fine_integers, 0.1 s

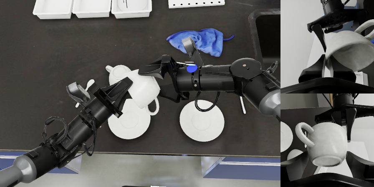R 315 26 292, 12 93 -35, 11 33 94, 86. L 289 79 323, 72 -68 14, 5 -15 -99, 8. Camera 13 -7 853, 43 9 -90, 6 -100 -7
31488,2579,29152,2547,25359,17745,8552,28878,7898,32299,-7643,15881,-18956,764

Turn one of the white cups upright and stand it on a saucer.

31472,2589,29154,2544,25363,17750,4912,28860,7907,32304,-7646,15893,-18943,0
